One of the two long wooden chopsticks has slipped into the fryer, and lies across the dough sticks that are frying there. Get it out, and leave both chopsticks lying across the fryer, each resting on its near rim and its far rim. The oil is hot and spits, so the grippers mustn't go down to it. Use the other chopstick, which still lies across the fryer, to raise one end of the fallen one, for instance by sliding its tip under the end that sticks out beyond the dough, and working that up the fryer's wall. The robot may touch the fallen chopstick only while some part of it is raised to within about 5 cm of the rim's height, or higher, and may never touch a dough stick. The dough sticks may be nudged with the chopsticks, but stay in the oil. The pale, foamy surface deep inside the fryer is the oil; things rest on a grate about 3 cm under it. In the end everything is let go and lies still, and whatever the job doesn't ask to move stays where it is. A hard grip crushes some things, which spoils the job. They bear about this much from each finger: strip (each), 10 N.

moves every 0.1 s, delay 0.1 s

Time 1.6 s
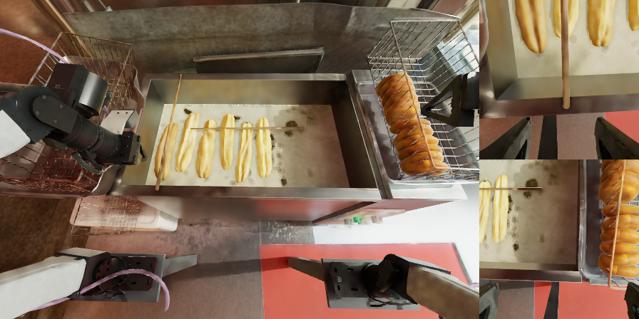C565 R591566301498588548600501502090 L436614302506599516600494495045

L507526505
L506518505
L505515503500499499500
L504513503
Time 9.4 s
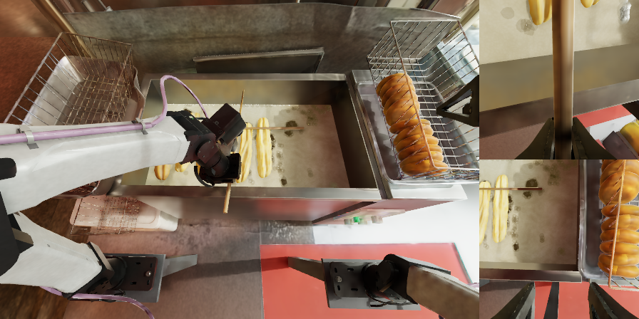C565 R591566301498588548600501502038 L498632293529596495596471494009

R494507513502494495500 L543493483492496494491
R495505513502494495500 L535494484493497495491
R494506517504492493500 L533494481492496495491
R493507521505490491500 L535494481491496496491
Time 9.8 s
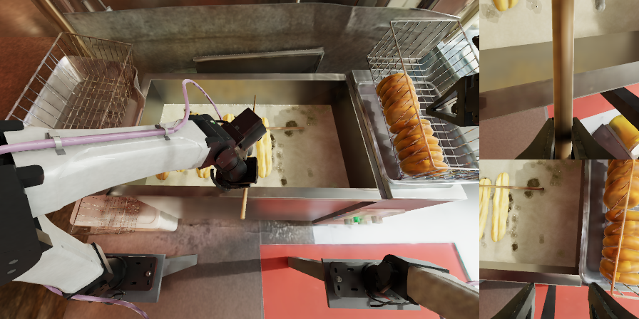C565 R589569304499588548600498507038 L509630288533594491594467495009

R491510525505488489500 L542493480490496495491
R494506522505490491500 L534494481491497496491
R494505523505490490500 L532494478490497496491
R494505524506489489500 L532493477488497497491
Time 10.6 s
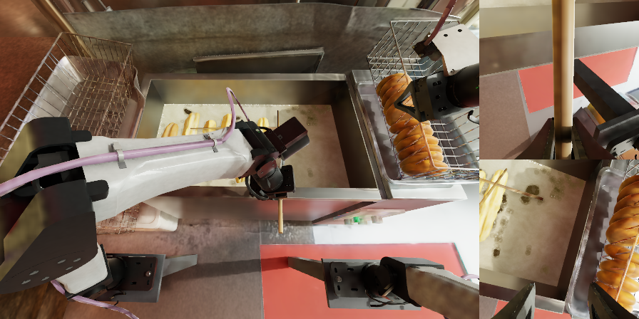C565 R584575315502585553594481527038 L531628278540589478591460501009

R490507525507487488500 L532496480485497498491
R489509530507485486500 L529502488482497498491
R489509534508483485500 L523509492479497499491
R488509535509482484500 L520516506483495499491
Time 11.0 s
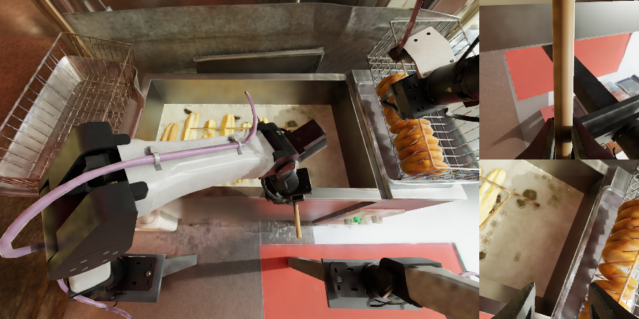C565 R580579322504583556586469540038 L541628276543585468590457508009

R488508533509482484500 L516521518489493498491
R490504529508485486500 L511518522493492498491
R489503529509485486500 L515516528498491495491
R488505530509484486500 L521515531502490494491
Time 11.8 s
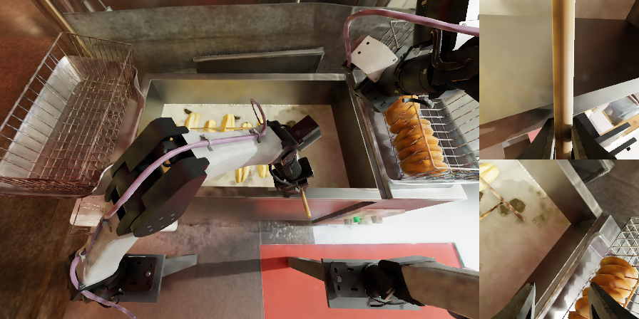C565 R574587337504576565560446559038 L549641290551581471586453521009

R488506527507485487500 L505512535505492497491
R486506529508483486500 L502514535505492497491
R483509534509480484500 L501513539505491497491
R481512536509479482500 L499512541506491497491
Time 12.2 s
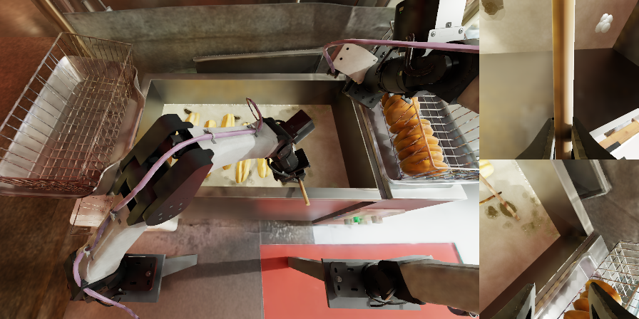C565 R570591346503572569540436565038 L548647301555581479583451525009

R480512536510478482500 L502508538507491497491
R479511537510478482500 L506505532507492497491
R479511537510478482500 L516499519509490495491
R478511538510478482500 L524494508511489493491
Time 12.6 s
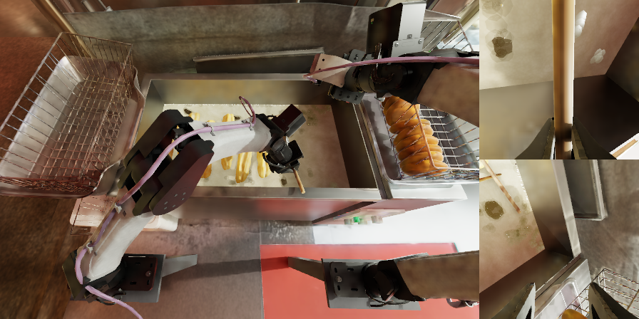C565 R566598354501569572518429568038 L548649309557581487581448528009

R476508539511477482500 L530491504513485491491
R474504542512477483500 L535485500514483488491
R471502543513477483500 L540475505517482486491
R470504543513477483500 L540475507518481486491
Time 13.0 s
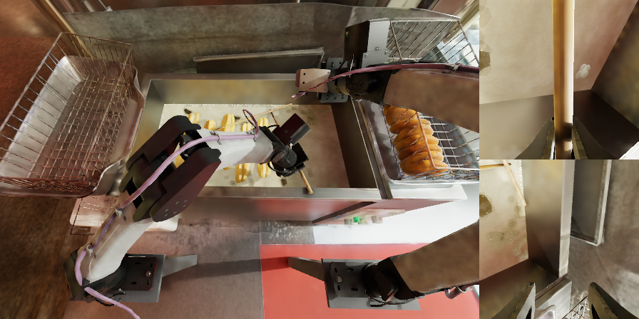C565 R560607365497566575487425565038 L557650308564577505572438532009

R469508541512477483500 L536475512518481488491
R468511539511478483500 L530476515518481490491
R475504530509483487500 L521479517514485492491
R475506524508485488500 L513481518513487492491
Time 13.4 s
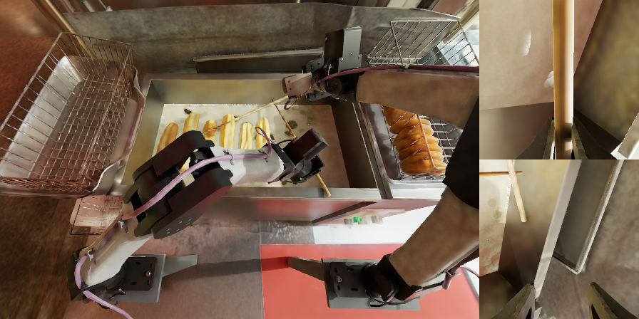C565 R553614374493564577466426558038 L564647308566572522565431531009

R475506520508487489500 L507483516511490493491
R475508519508488490500 L504485515510491494491
R477510516506490491500 L503487511509492495491
R484505513505493493500 L504486509507494495491
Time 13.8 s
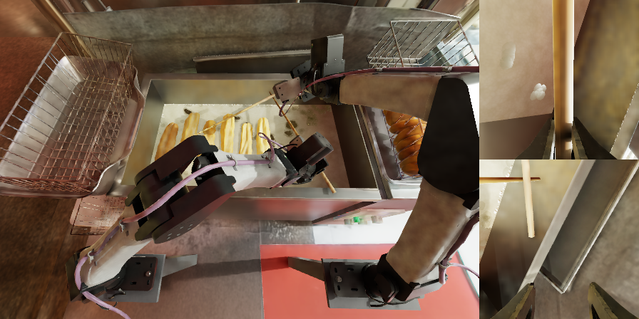C565 R548620377490563577453429552038 L565645311566568531561427530009

R487500513506495494500 L504485507507495495491
R488497513506496495500 L504485505506496495491
R488499512505496496500 L503485504506497495491
R488501511504496496500 L503483504506497495491
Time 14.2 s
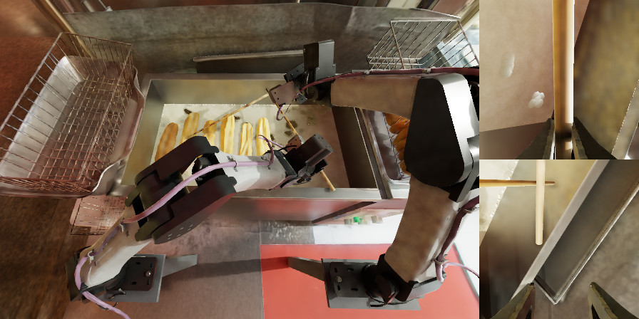C565 R545622379489562578447430548038 L564646312565567535560426529009

R489502509504496496500 L504482504506497495491
R490502509504497496500 L504480504506498495491
R489502509504497496500 L505479504506498494491
R490500509504498497500 L504479503506498495491
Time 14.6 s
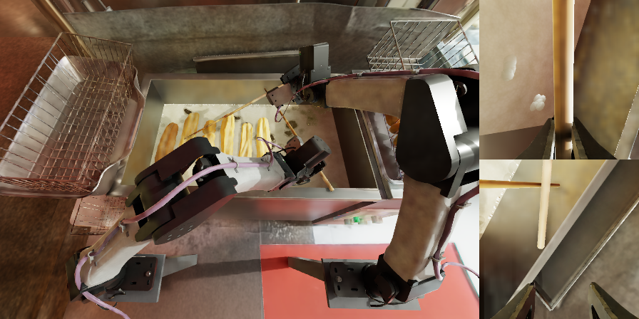C565 R543624380489562578443432546038 L564646312565566537560425529009

R492497508504498498500 L504479503505498495491
R494495508504499499500 L504479503505498496491
R495494507504499499500 L504480503505498496491
R495494507504499500500 L504480503504498496491
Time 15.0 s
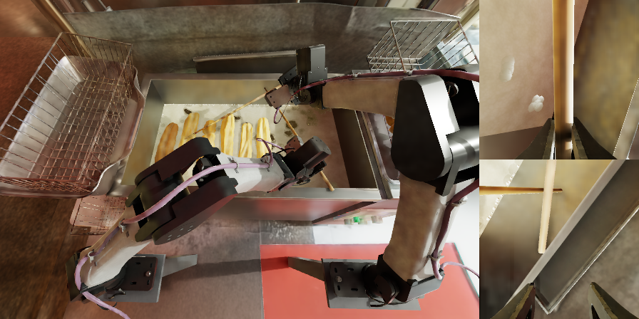C565 R543625380489562578442433545038 L564646312566565538559424528009

R495495507503499500500 L504480502504499496491
R496496506 L505481503503500496491
R497497503 L504485503502500496491
R498499501 L503492502
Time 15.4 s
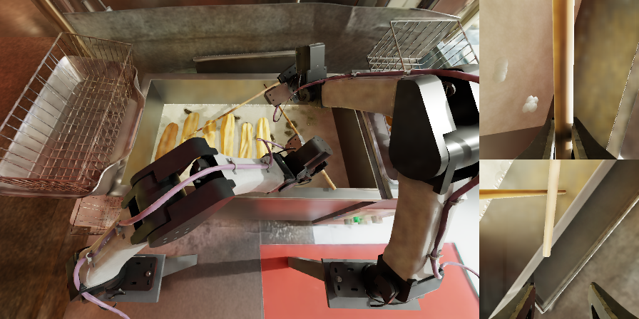C565 R542623382489560580441431543038 L565641313567562541556422527009

hold
L499503499
L499504499
L499504499
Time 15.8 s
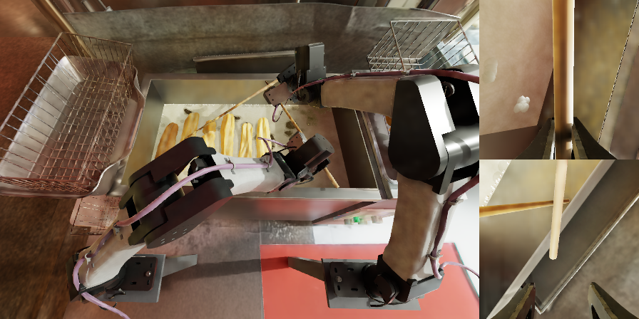C565 R541623382488559580441431543038 L565640313568561541555421526009

L499503499
L499503499
L500503499
L500503499
L500502499
L500502499
L500502499
L500502499
L500502499
L500502499
L500502499
L500502500
hold
R497511509499502502500
R494520518498504504500
R492530526497505505500
R493533524496505505500
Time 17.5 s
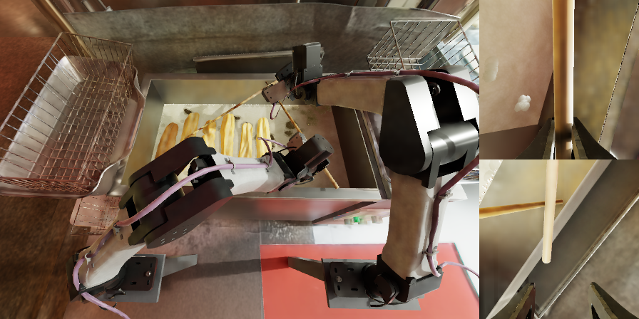C565 R540627388489559580443430543038 L565640313568561541555421526009

R494529520496505505500
R495522516497505505500
R496513511497504504500
R497510509498503503500
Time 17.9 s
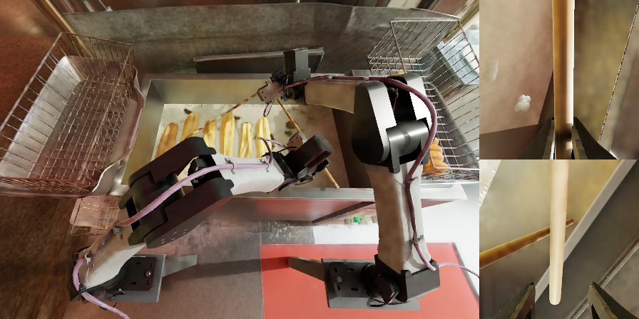C565 R538636395490560579448429547038 L565640313568561541555421526009

R498510507498502503500
R498510507498501502500
R499512505498501502500
R499511505
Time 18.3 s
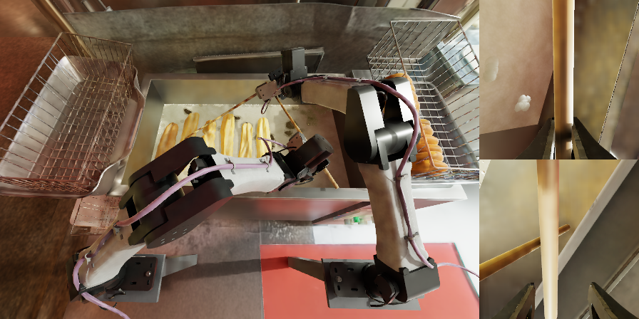C565 R537637398490560579449428547038 L565640313568561541556421526009

R500510504
R500509505
R500508505
R501507503
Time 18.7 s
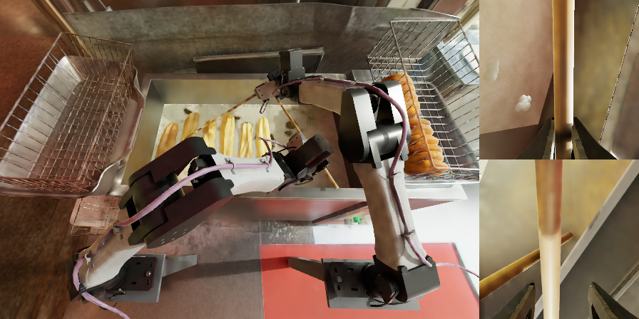C565 R537639400490560580449428547038 L565640313568561541556421526009

R501506500
R502505498497501501500
R502504498
R502503499
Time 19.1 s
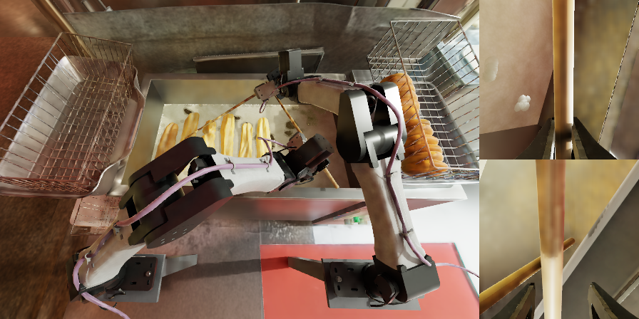C565 R537640401490560579449429548038 L565640313568561541556421526009

R502504499
R502504499
R501503499
hold
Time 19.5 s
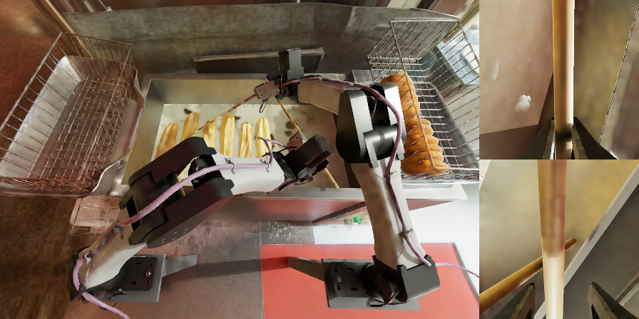C565 R537641400490561578450429549038 L565641313568561541556421526009

hold
hold
R501501499500500500463
R502502499500500500463
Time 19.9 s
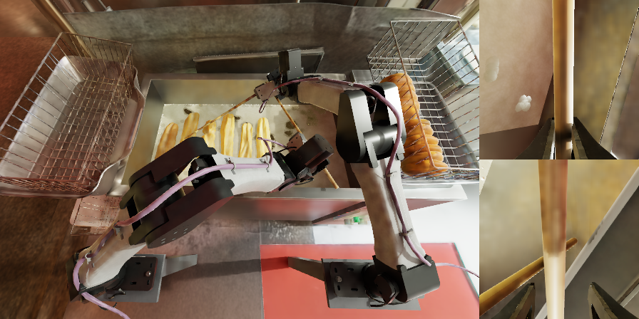C565 R537641400490562578450429550016 L565641313568561541556421526009

R502502499500500500485
R501502499500500500492
R500502498500500500491
R500502498500500500491
R508496496497502502491
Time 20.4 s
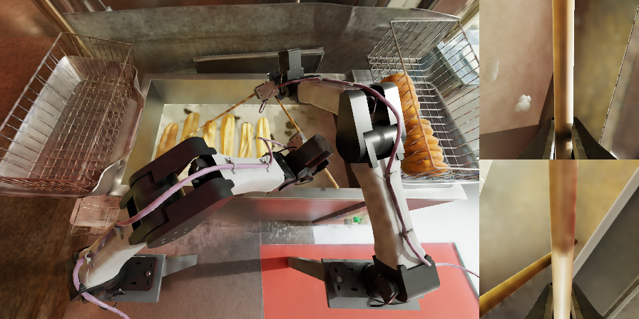C565 R537641400490562578450429550010 L565640313568561541556421526009

R515488495494504505491
R522476490489507508491
R530465486485509511491
R526459488488508510491 L499498503
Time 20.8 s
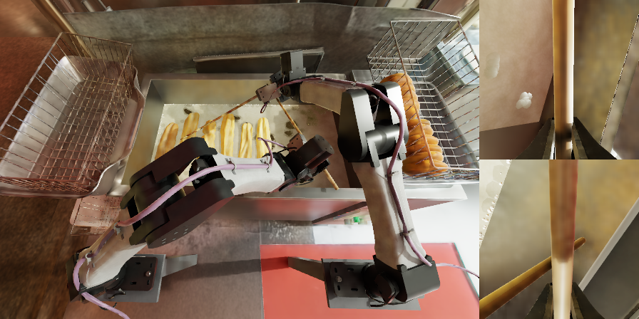C565 R543643396491571570458434562010 L566641312568562539556422527009

R527455485491510510491 L498498503
R526456481493511510491 L499498502
R524462478493511510491 L500498501
R524470472493512509491 L499497499500501502491
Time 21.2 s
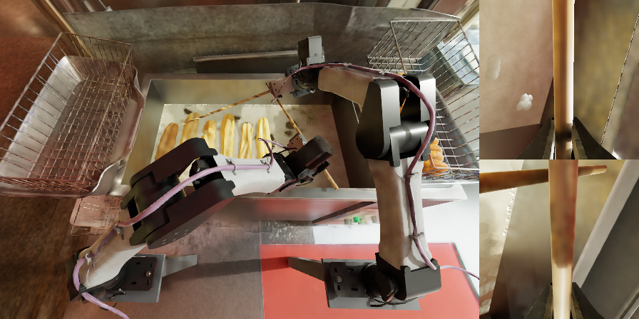C565 R553637392494576565470437571010 L565641312567562540556422526009

R525476470493513509491 L498496498500501503491
R526480467493513508491 L497496497500501505491
R529479467494515508491 L495494496499502507491
R529477467496516507491 L494492494499503508491
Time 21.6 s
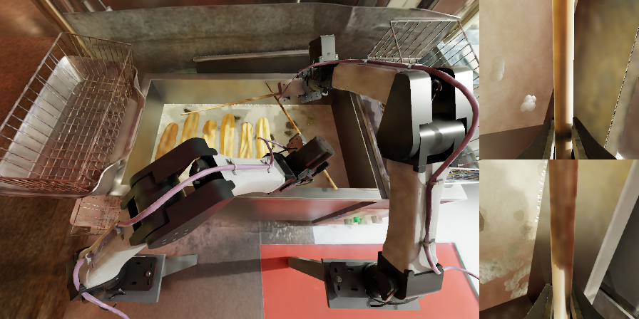C565 R561637382498582557483443581010 L565642312565564540559424526009

R526477467497516507491 L493490493498503509491
R523477467497517506491 L490487492498503510491
R523478466497518505491 L489483492499504510491
R522480467497517504491 L489480492499504509491
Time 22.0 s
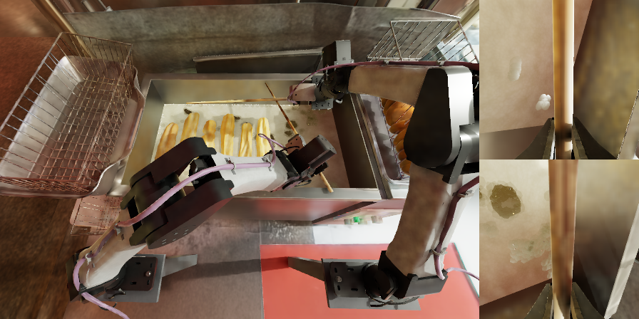C565 R569636370502586551500449586010 L562644311559572537568431526009

R521482463497518504491 L485478493500505508491
R519482461496519504491 L481478493499506508491
R516483465497517504491 L480480494499506507491
R514482464497519504491 L472485494498507508491
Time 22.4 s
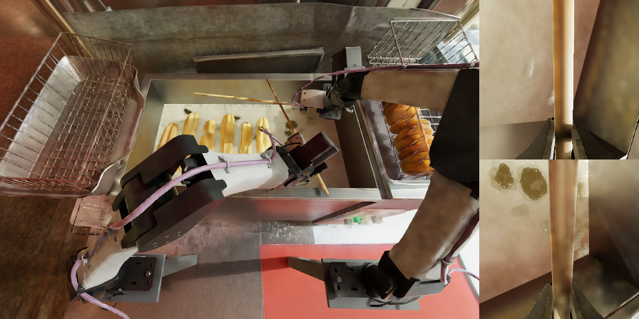C565 R574635358507589545516454588010 L559640310555575535574436522009

R513483461497520504491 L465491493497509509491
R511485465497518503491 L467495492497508508491
R510485462496519503491 L466494492497509507491
R509485460496520504491 L466492492497510506491
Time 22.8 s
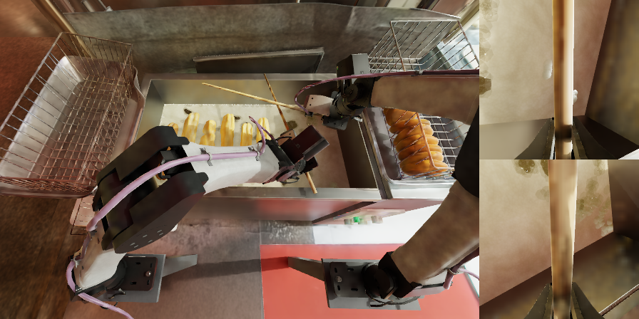C565 R577634348512591539533459585010 L550640310551580532580442517009

R507487463496518503491 L471491492497509504491
R506486461496519504491 L470490494497510504491
R504487459496521504491 L468490494497511503491
R504488463496517504491 L472492493497509503491
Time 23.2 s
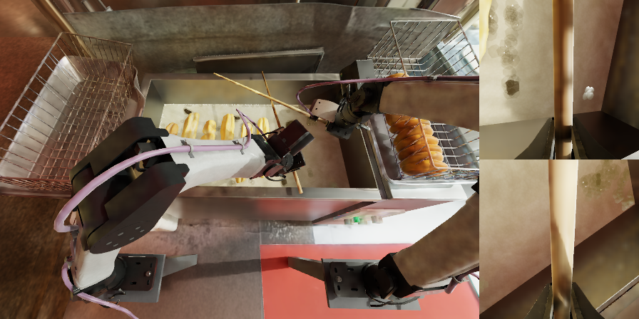C565 R579633336515594532550465579010 L541640311549583528584446512009

R501488460496519504491 L469492494497510503491
R499489458496520505491 L467492494497511503491
R498490464496516504491 L473493492496509503491
R497491462496518505491 L470493494496510503491
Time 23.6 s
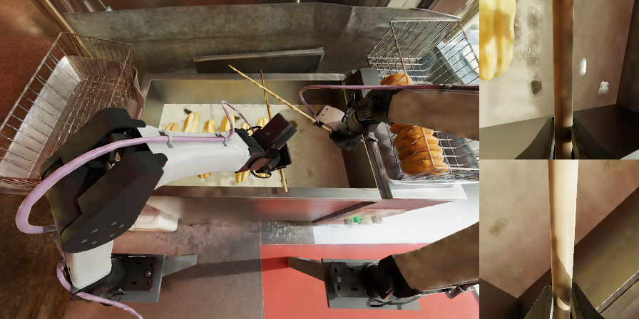C565 R580633325516596524565471570010 L531639312547585524586450506009

R496491461496521506491 L468495494496511503491
R494494453495524507491 L465503493495511504491
R492494451495525508491 L465509494494510504491
R491495453495526509491 L478511492494508502491
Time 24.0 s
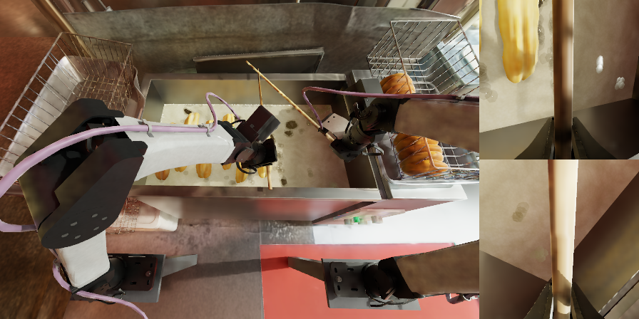C565 R580632314516597517580477556010 L522641314546587520589454500009

R491496455495526510491 L488512488494507501491
R490497459496526510491 L496508486495505500491
R488497463496526510491 L497507486495504500491
R486497469496526510491 L496507487495502500491
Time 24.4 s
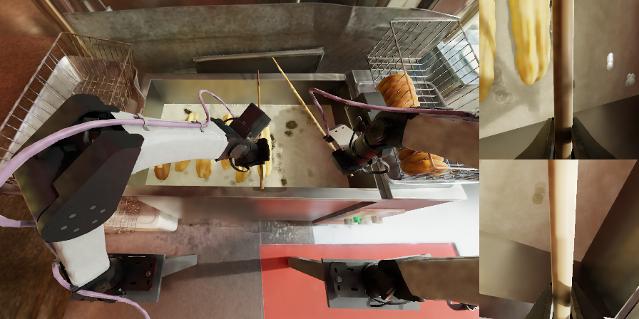C565 R578633302511599511593486534010 L520642314546587517589454497009

R486498474496526510491 L497507487495502500491
R486504480496526510491 L497506488495501500491
R487509484496526510491 L497506488495501500491
R489506489497519508491 L498505490496501500491
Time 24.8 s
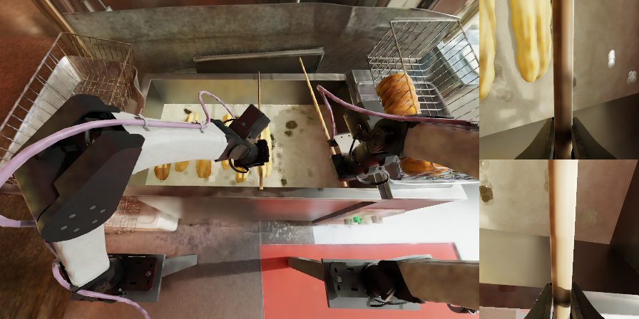C565 R574635296504600504600496506010 L519643313546588515589454497009

R492508493498511505491 L499503493497501500491
R495510496498505503491 L499501495
R497512496498502502491 L499501496
R498511496 L499501496
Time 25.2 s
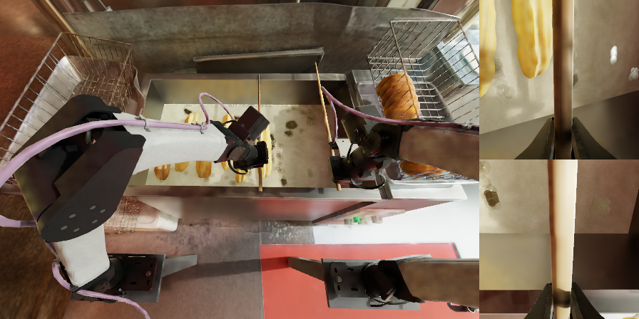C565 R573639295501600503600499499010 L519644313546588515589454497009

R498508497 L499501496
R499507498 L499501496
R499507498 L499501496
R499508497 L499501496
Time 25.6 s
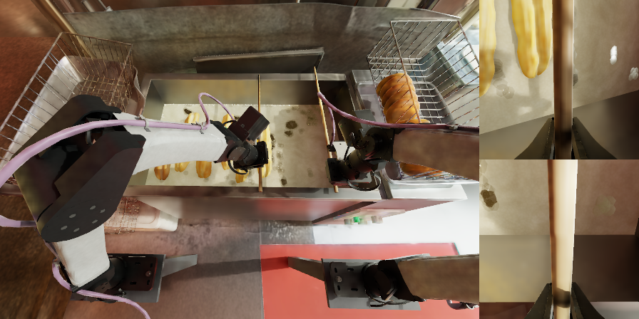C565 R572642296500600503600500499010 L519644313546588515589454497009

R499505497 L499501496
R499502497 L499501497
R499499497 L498501497
R500499496 L498501497
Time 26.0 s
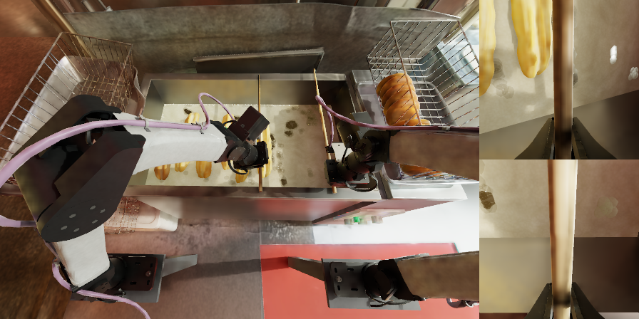C565 R572643296500600503600500499010 L519644312547587514588453497009

R500499495 L498501498
R500499496 L498501498
R500498497 L498501499
R500498499 L498501499
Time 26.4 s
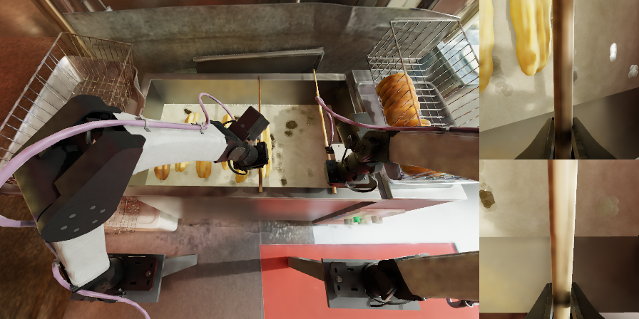C565 R572643295500600502600500499010 L519644312547588513588453497009

R500498499
R500498499
R500498499
R500498499
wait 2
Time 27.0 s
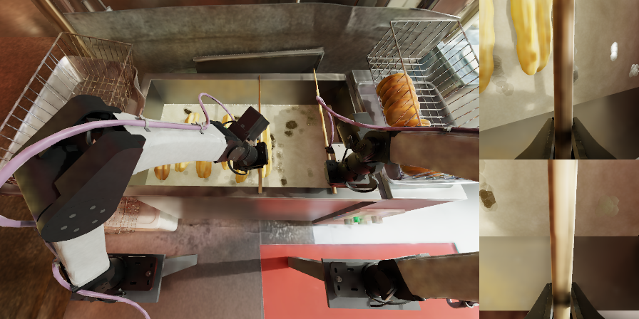C565 R572643295500600503600500499010 L519644312546588513589454497009

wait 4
R500502500498500500491
R500504500497500500491
R499505501496500500491
R500507502495500500491
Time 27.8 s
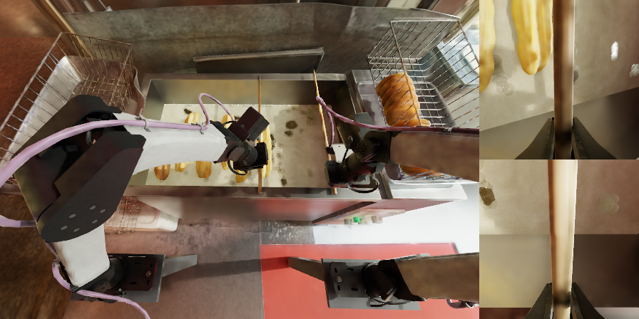C565 R572644294500600500600500499010 L519644311546588513589454497009

R500506503496500500491
R500503505
R499502505
R500502505
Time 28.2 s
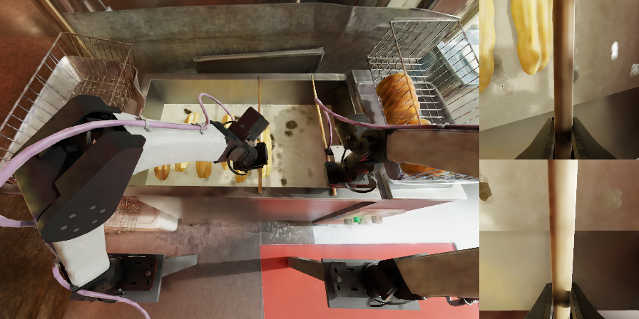C565 R572644294500600498600500499010 L519644311546588513589454497009

R500502505
R500502505
R499502504
R499501503
R500501502
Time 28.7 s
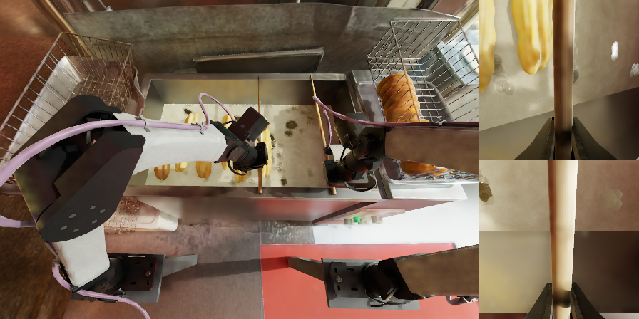C565 R572644294500600497600500499010 L519644311546588513589454497009

R500501502
R500500501500500500536 L500499501500499500536
R500500500500500500536 L500498501500499500536
R500490500500500500527 L498489501501500499527
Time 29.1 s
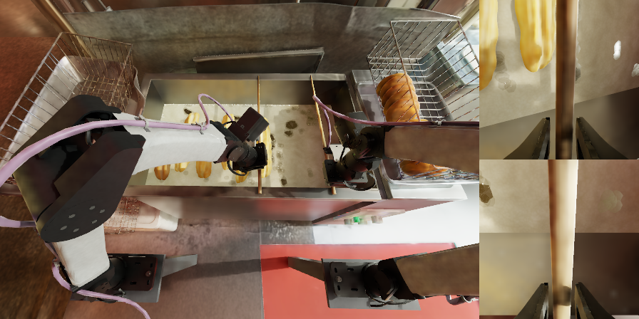C565 R572645295500600497600500499044 L517645309543590510590456502043

R500480500 L498477504504502497500
R500458500 L491456503506503496500
R501439499 L484439504507503495500
R501435497 L482437506507503496500
